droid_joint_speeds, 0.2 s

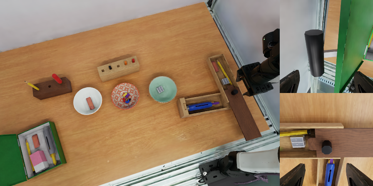R joints -27 94 79 -75 0 65, 259 -437 133, -1 1 -100, -100 3 1, 53. L joints 24 90 85 -82 -21 17, 234 475 193, -10 35 -93, 12 -93 -36, 70. Camera 153 -3 759, 29 -9 -95, -29 -96 0

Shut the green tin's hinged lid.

[0.00, 0.03, -0.16, 0.18, 0.00, 0.00, 0.42, 0.09, -0.03, -0.35, 0.35, -0.02, 0.08, 0.24]
